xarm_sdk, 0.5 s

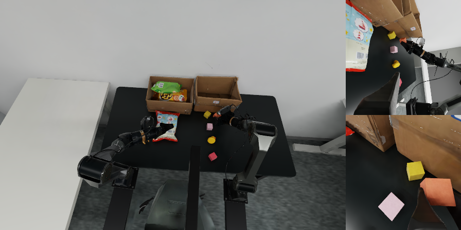R 442 -211 71, 57 47 -68, 65 -76 1, 33. L 231 99 240, 51 -81 -31, -9 -40 91, 99. Camera -187 44 1110, 50 3 -86, 11 -99 2
right.set_servo_cartesian([441.9, -211.3, 70.6, 179.3, -47.4, 40.7])
right.set_gripper_position(278)
left.set_servo_cartesian([231.3, 99.4, 239.6, 108.6, -16.2, 26.8])
left.set_gripper_position(836)

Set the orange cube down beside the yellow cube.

right.set_servo_cartesian([449.5, -224.5, 35.4, 180.9, -44.5, 37.5])
right.set_gripper_position(0)
left.set_servo_cartesian([231.5, 99.4, 239.7, 108.6, -16.2, 26.7])
left.set_gripper_position(847)
